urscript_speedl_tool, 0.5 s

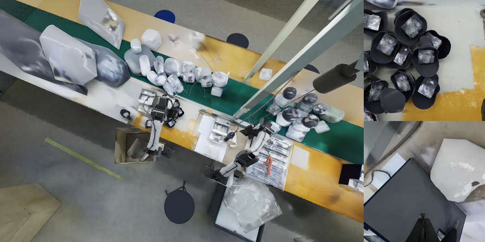R 516 1193 246, -46 85 28, 30 44 -85, 2. L -76 1042 373, 21 89 41, 91 -2 -42, 98. Camera 1343, 2 96 27, 100 -2 0

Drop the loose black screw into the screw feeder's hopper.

speedl(in_tool([-0.128, -0.088, 0.104, 0.20, -0.32, -0.09]), a=5) # right
rq_move(255) # right
speedl(in_tool([0.000, 0.000, 0.000, 0.00, 0.00, 0.00]), a=5) # left
rq_move(0) # left
